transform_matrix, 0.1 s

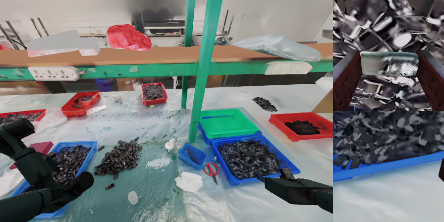R 416 -425 137, 65 -1 -76, -2 -100 0, 86. L 472 576 77, 12 1 -99, -22 -97 -3, 38. Base. Camera 207 -1 645, 79 2 -61, 2 -100 -1
right matrix: 0.763 -0.017 0.646 0.416 -0.012 -1.000 -0.012 -0.425 0.646 0.002 -0.763 0.137; gripper: 0.086
left matrix: 0.968 -0.221 0.121 0.472 -0.223 -0.975 0.006 0.576 0.117 -0.033 -0.993 0.077; gripper: 0.038
base: 0.000 0.000 0.000

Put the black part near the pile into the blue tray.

right matrix: 0.763 -0.017 0.646 0.416 -0.012 -1.000 -0.012 -0.424 0.646 0.002 -0.763 0.137
left matrix: 0.968 -0.220 0.121 0.471 -0.223 -0.975 0.008 0.576 0.116 -0.035 -0.993 0.076; gripper: 0.033
